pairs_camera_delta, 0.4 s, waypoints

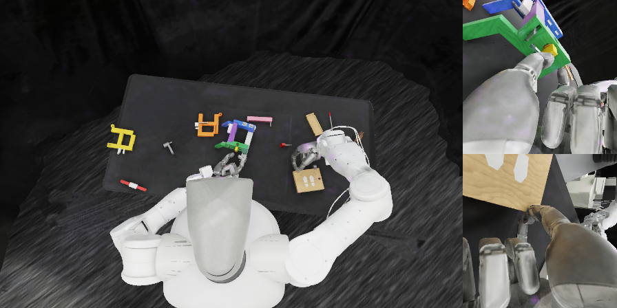R 287 66 1269, -32 85 42, 15 48 -86, 13, tips -41 -84 195, -40 -104 195, -24 -78 98, -3 -82 92, 18 -87 80. L 21 6 1253, 36 -93 11, 92 33 -19, 17, tips -42 80 195, -42 103 194, -25 75 101, -5 78 96, 15 80 86. Camera 1288, -1 -30 -96

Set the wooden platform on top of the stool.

R: position x=-37 y=-64 z=-83 rotation rx=+25.4 ry=-5.2 rz=+0.2 grip=-13 thumb thumb_x=+0 thumb_y=+0 thumb_z=+0 ring ring_x=+0 ring_y=+0 ring_z=+0 | L: position x=+0 y=+0 z=+0 rotation rx=+0.0 ry=+0.0 rz=+0.1 grip=+3 thumb thumb_x=+0 thumb_y=+0 thumb_z=+0 index index_x=+0 index_y=+0 index_z=+0 little little_x=+0 little_y=+0 little_z=+0
